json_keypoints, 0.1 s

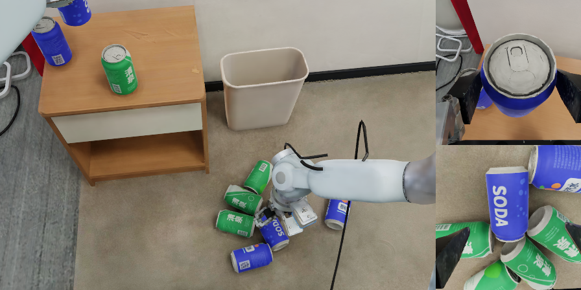R 427 -223 132, 2 3 -100, -25 97 3, 94. L 831 194 665, 73 14 -67, 18 -98 0, 66. Camera 86 1 1193, 50 -9 -86, -17 -98 0
{"right": {"points": [424.7, -226.5, 251.7, 441.1, -278.2, 130.3, 412.5, -167.4, 133.2]}, "left": {"points": [742.7, 177.0, 744.7, 838.4, 151.6, 664.5, 822.8, 235.8, 664.9]}}

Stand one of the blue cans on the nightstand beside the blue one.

{"right": {"points": [425.2, -231.2, 244.9, 438.7, -285.9, 124.7, 412.1, -175.4, 125.2]}, "left": {"points": [750.5, 180.2, 747.9, 842.6, 177.5, 667.8, 833.2, 221.3, 668.1]}}
